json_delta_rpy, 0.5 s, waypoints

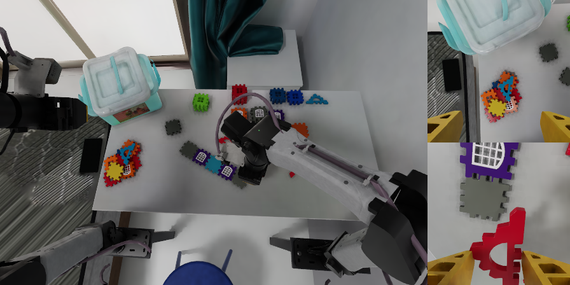R 220 -85 79, -2 -2 -100, 95 -30 -1, 37. L 271 347 309, 47 -1 -88, -2 -100 0, 60. Camera 54 -5 719, 36 6 -93, 6 -100 -4

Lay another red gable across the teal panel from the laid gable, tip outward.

{"right": {"position": {"x": -54.5, "y": 135.3, "z": -6.2}, "rotation": {"roll": 1.1, "pitch": -1.3, "yaw": -10.4}, "grip": 0.24}, "left": {"position": {"x": 0.0, "y": 0.0, "z": -0.2}, "rotation": {"roll": 0.1, "pitch": 0.1, "yaw": 0.0}}}
